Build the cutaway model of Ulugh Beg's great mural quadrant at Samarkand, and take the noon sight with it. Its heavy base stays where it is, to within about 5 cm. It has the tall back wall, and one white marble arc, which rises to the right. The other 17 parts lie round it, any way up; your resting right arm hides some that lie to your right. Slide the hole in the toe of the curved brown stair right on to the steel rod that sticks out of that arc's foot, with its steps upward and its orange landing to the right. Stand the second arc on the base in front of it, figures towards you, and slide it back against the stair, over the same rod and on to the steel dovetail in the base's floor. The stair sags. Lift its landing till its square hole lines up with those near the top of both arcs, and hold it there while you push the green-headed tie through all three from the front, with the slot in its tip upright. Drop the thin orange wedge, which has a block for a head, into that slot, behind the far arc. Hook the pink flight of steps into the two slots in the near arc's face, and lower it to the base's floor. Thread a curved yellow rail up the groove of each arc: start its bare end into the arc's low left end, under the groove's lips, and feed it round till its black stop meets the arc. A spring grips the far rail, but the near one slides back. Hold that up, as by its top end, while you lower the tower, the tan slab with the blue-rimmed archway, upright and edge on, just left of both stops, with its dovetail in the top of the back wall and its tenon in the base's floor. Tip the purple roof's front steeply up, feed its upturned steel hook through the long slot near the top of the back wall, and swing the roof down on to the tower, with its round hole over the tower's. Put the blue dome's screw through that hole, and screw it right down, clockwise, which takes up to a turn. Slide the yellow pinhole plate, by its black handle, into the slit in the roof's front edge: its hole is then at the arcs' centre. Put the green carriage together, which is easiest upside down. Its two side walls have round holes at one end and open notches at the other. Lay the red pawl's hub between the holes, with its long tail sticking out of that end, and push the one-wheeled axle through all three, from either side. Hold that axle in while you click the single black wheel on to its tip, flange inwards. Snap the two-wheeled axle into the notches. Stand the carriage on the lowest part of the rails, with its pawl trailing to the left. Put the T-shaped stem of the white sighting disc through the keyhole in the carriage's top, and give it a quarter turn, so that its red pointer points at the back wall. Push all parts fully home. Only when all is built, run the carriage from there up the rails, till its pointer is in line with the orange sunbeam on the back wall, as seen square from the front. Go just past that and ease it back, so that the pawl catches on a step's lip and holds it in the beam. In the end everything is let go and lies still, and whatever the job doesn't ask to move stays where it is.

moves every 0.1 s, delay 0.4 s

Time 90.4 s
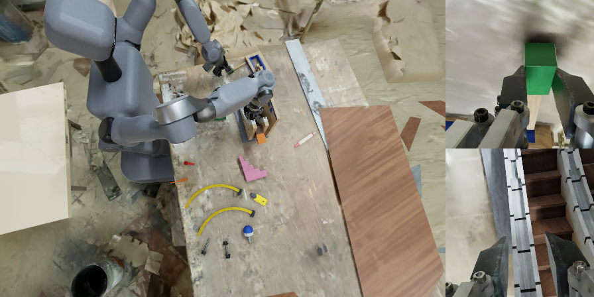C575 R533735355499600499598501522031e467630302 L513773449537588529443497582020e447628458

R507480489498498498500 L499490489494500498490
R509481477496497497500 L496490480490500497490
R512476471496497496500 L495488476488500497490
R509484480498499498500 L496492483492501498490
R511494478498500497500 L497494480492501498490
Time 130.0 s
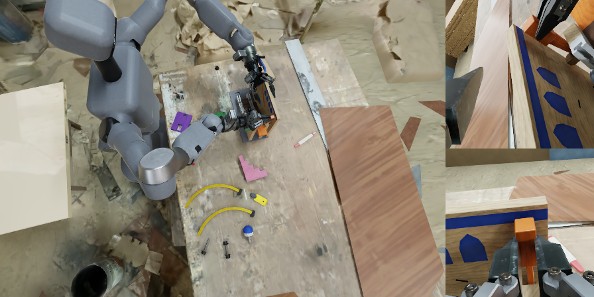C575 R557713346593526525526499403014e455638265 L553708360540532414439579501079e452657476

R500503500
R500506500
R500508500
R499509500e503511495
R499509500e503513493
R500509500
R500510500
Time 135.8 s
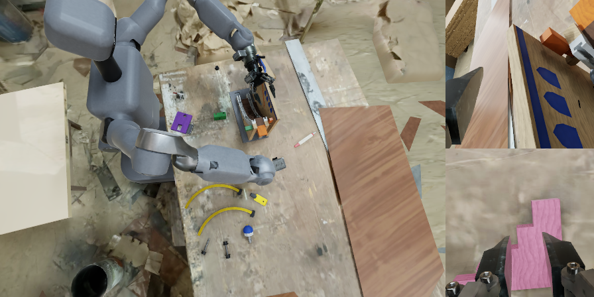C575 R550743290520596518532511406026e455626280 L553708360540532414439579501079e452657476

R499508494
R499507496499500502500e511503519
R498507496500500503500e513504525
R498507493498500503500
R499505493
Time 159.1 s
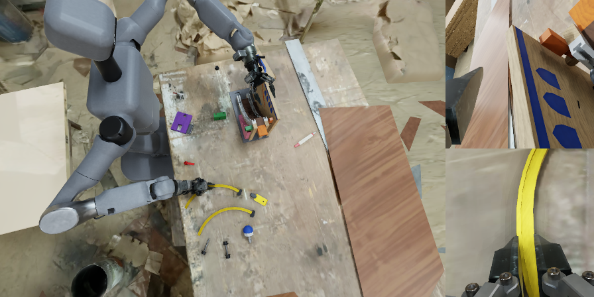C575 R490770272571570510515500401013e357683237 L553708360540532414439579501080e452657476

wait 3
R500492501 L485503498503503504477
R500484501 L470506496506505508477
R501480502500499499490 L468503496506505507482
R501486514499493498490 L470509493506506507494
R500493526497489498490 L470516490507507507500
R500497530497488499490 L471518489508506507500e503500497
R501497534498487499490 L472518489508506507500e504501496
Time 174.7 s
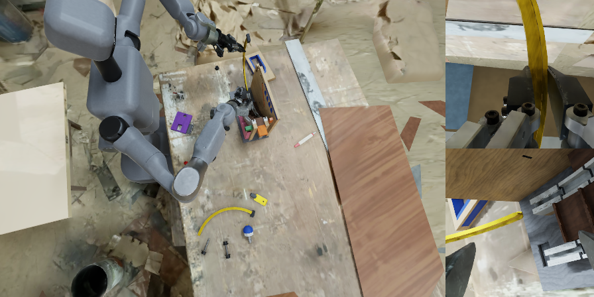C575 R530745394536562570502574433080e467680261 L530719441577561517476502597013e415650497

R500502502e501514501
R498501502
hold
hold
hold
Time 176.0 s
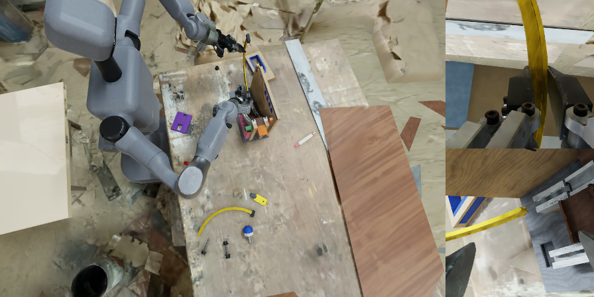C575 R530746397533563570502574432080e469685263 L530721441578561516476505597013e415652498

hold
hold
hold
L500501498498500499490
L501503498
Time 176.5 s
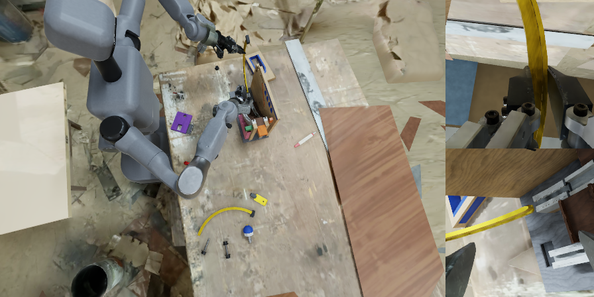C575 R530747397533563570502574432080e469686263 L530723441578560514477507597013e414654499

L501505499498500500490
L500505499
L500504500498499500490
L500505500497499500490
L500506500497500500490
L500506500497500499490
L500505500
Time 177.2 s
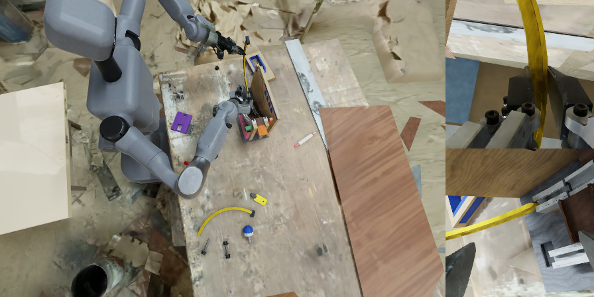C575 R530747397533563570502574432080e469686263 L530724440579560512477511597013e414655499

L500505500498500500490
L500505500497500500490
L500506500
L500506500498500500490
L500505499498500499490
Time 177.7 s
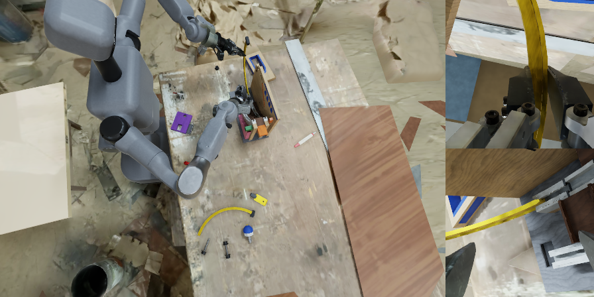C575 R530747397533563570502574432080e469686263 L531726439580560509477515596013e413657500

L499506500497499499490
L499506500
L500504500
L500502500
hold
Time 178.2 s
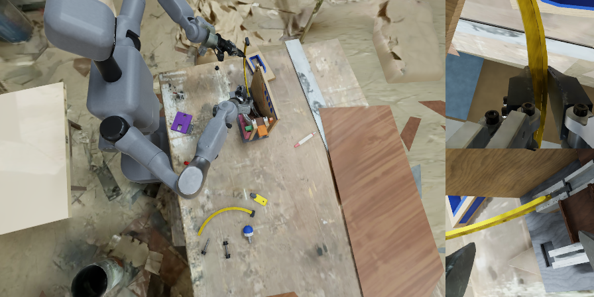C575 R530747397533563570502574432080e469686263 L531728439580559507477520595013e412658501

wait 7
L499504500498500500490
L499507499496500500490
L499507499496500500490
L499507498496501499490
L500507497496501499490
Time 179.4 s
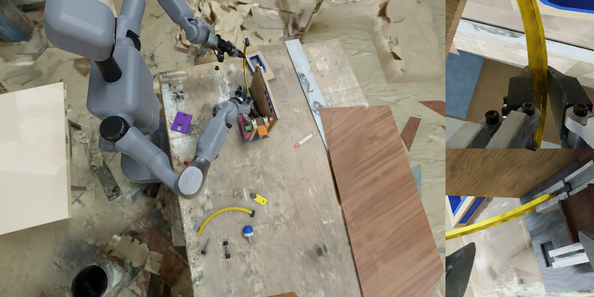C575 R530747397533563570502574432080e469686263 L531729439581559506477522595013e412659501

L499507497496500499490
L499507497496500499490
L500507497496500499490
L500506497496500500490
L500506497496500500490
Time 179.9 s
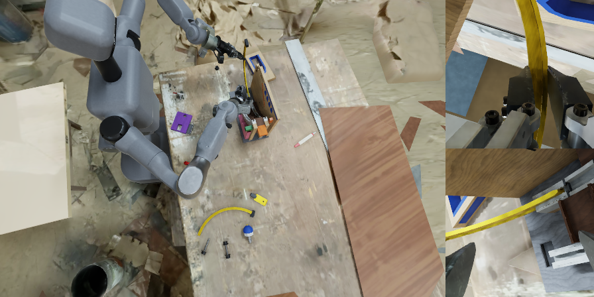C575 R530747397533563570502574432080e469686263 L531732438581558502478528593013e410662502

L500507497496500499490
L500507497496500499490
L500506497496500499490
L500506497496501499490
L500506497496501499490
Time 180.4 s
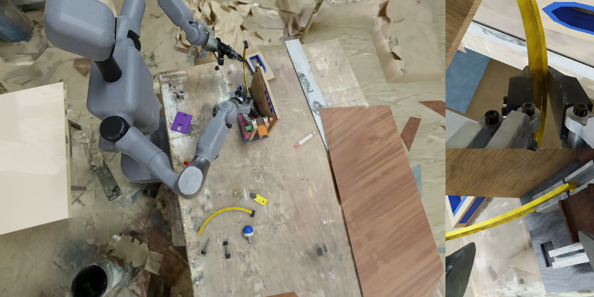C575 R530747397533563570502574432080e469686263 L531736437582557498478535591013e410664503

L500506497496500499490
L500507496496500499490
L500506496496500499490
L500506497496500500490
L500506496496500500490
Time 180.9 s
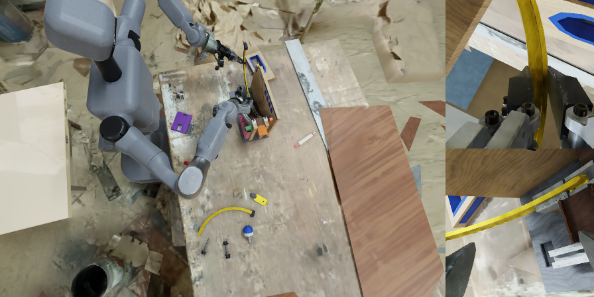C575 R530747397533563570502574432080e469686263 L532738435583555494479542589013e409666504

L500505496496500499490
L500506496496500499490
L500506496496500499490
L501505497496500499490
L501506497496500499490
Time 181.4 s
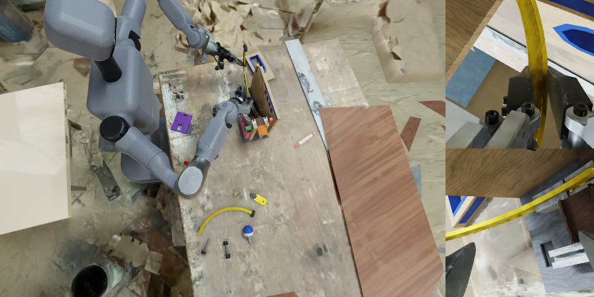C575 R530747397533563570502574432080e469686263 L532741434584553490480548586013e410668504

L501506496496500499490
L500505497496500499490
L500505496496500500490
L501506496496500499490
L501505495496500499490
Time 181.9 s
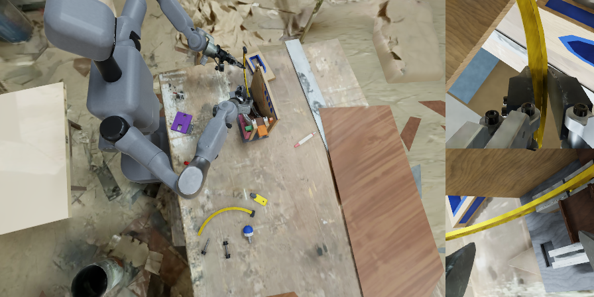C575 R530747397533563570502574432080e469686263 L532744432585551487481554582013e411670504

L501505496496500499490
L501505495496500499490
L501505496497500500490
L501505495496500500490e500509501
L501505495496500499490e500510501
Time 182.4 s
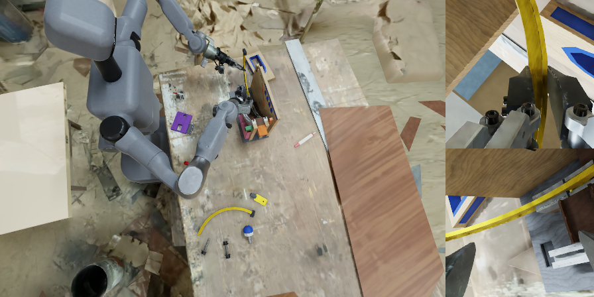C575 R530747397533563570502574432080e469686263 L533747430586548483482560578013e412672504

L500504496496500499490
L501504495496501499490
L501505495496500499490
L501505495496500499490
L501505495496500499490
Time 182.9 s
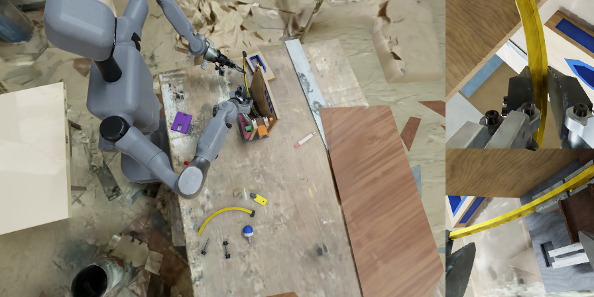C575 R530747397533563570502574432080e469686263 L533749428587546480482565574013e413675504

L501505495496500499490
L501504495497500500490
L501504495496500500490
L501505495496500499490e500510500
L501504495496500499490e500511501
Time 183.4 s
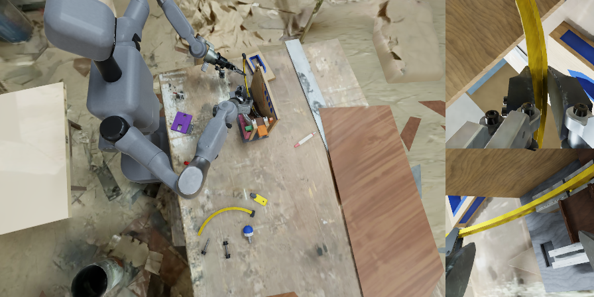C575 R530747397533563570502574432080e469686263 L534751425587543477484570570013e414677504

L501504495496500499490
L501505495496500499490
L501504495496500500490
L501504495496500500490
L502504494496500499490
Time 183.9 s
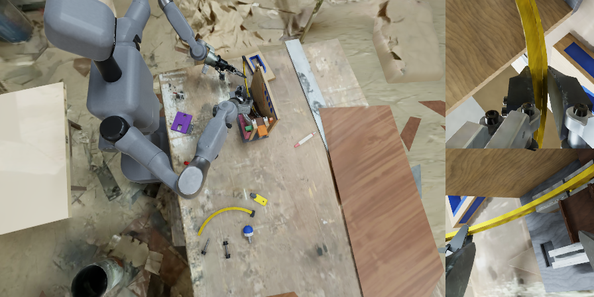C575 R530747397533563570502574432080e469686263 L534753423588540474485575565013e415680504

L501504494496500499490
L501505495496500500490e500511500
L501505495496500500490e500512500
L501505495497500499490
L501505495496500499490
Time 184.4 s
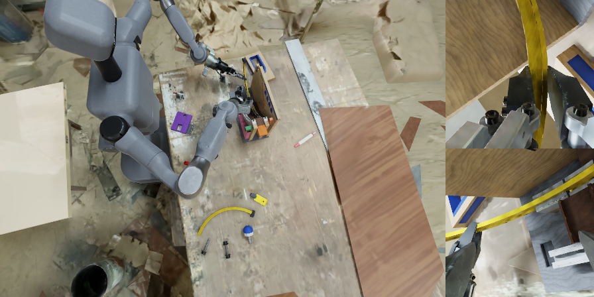C575 R530747397533563570502574432080e469686263 L535755420589536472487579560013e417683503

L501505494496500500490
L501505495496500500490
L501504495496500499490
L501505495496500499490e500512499
L501505495497500500490e499512499
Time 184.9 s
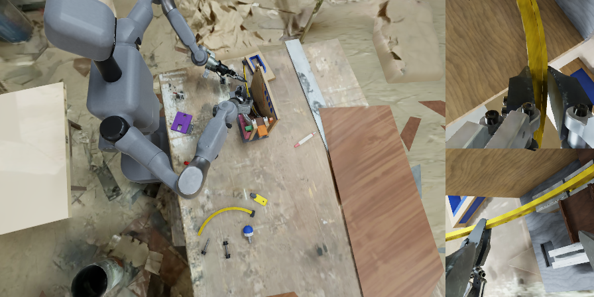C575 R530747397533563570502574432080e469686263 L536756417589533469488583554013e418687503

L501505495496500500490
L501505494496500500490
L501505495496500500490
L501504495496500500490
L501504494496500499490
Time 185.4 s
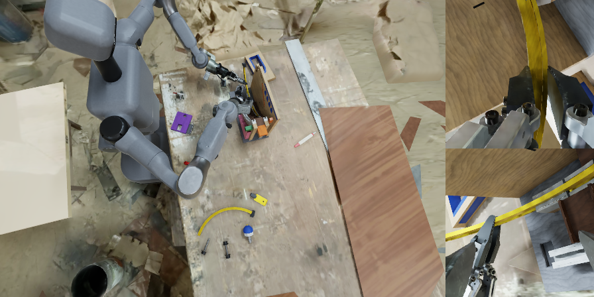C575 R530747397533563570502574432080e469686263 L537758415590529467490587549013e420691502

L501504494497500499490
L501504495496500500490e499513498
L501504494496500500490e498515498
L501504495496500500490
L501503497
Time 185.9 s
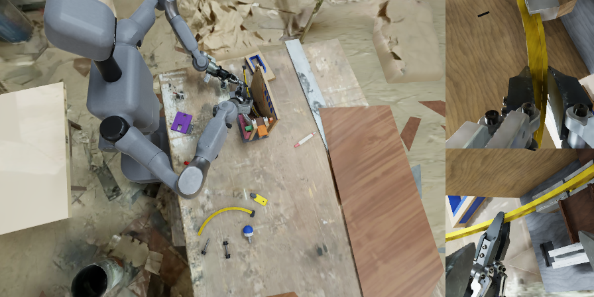C575 R530747397533563570502574432080e469686263 L537759412590525465491590543013e421694501

L500502499
hold
hold
hold
hold
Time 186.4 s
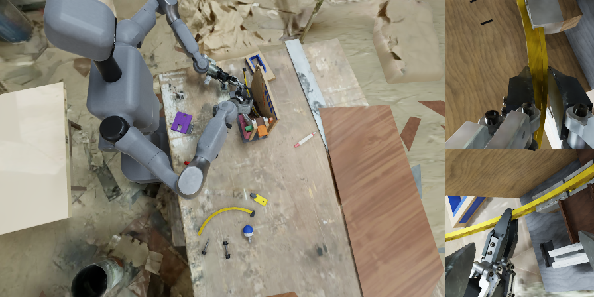C575 R530747397533563570502574432080e469686263 L538760410590523464492592539013e421698500

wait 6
L500501500500500500514
L500501500500500500510
L500501501500500500508
L501498500
L501497500
L501497500
L501497500
L501497500
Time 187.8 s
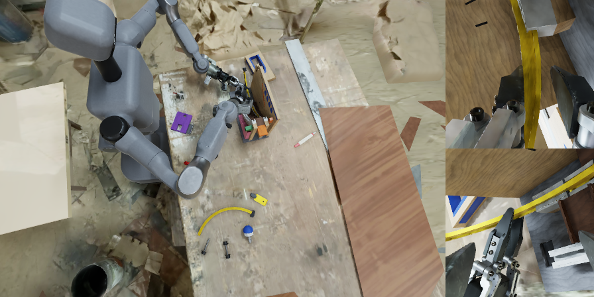C575 R530747397533563570502574432080e469686263 L537761410590524464491592538022e420697501

L501497500
L501497500
L501497500
L501498500
L501498500
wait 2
L492496504
L483494507
L473490501498503502500
L468486492496507503500
L477487492497506502500
L481488496499509501500
L480487497500515500500e470490507
L482489507502517499500
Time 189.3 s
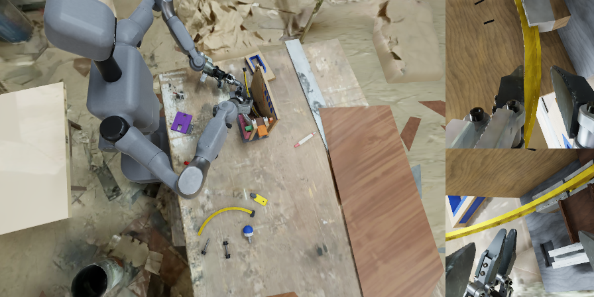C575 R530747397533563570502574432080e469686263 L528757410588525459491593537022e413694503

L486493513504516499500
L490499521505516501500
L491501525506516501500
L496502535508514502500
L497503538509513505500
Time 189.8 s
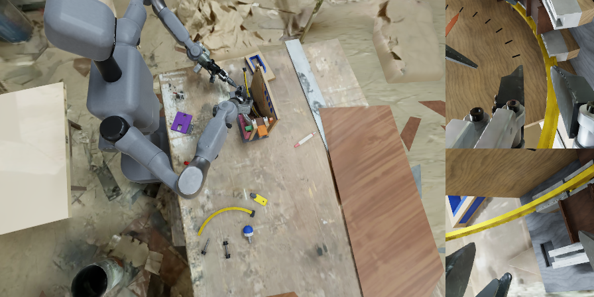C575 R530747397533563570502574432080e469686263 L517753410574527439500592539022e401689506

L506496541509510505500
L512490541508508505500
L512489534507506504500
L522479529508505504500
L530470527509505505500
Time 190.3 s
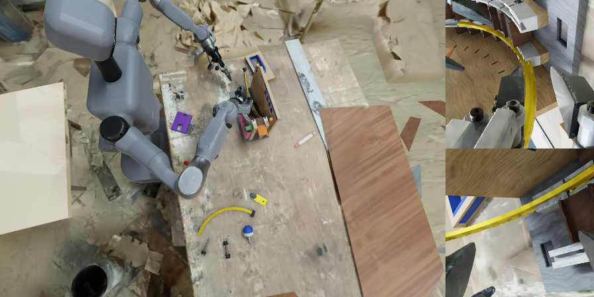C575 R530747397533563570502574432080e469686263 L512755424552541425505586550022e397685507

L541457514507504501500
L540460509509504502500e558410472
L531468512509501501500e540431477
L518481516507499499500e515462486
L503498510
